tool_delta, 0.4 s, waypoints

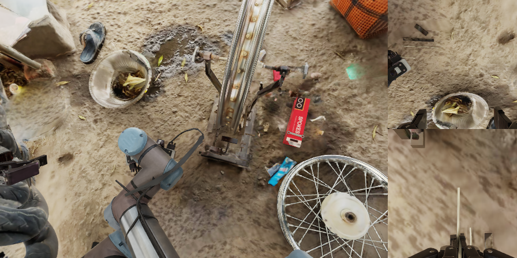R -199 777 113, 1 100 -1, -25 0 -97, 5. L -442 424 68, 4 88 47, -99 -2 12, 87. Camera 845, -7 95 29, 100 8 0

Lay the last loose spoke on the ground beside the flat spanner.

R427504534500500494495
